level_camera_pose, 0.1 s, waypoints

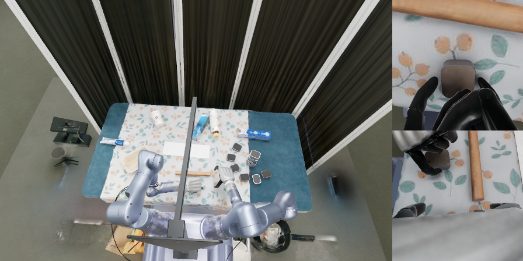R 131 1260 433, -64 77 3, 5 0 100, 94, tips -17 69 139, -23 150 141, -30 80 93, -38 85 71, -52 85 59. L 0 1309 392, 2 99 -14, 99 0 13, 56, tips 24 85 126, 41 133 138, 34 78 80, 43 82 63, 56 84 49. Camera 1329, 1 86 52, 100 -1 0
R533815358436577503505500600094t500500500i500500500m500500500r500500500l500500500 L500827348502599486599500513056t500500500i500500500m500500500r500500500l500500500

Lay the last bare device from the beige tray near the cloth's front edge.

R533815358436577503505500600099 L500826348502599486599500513063
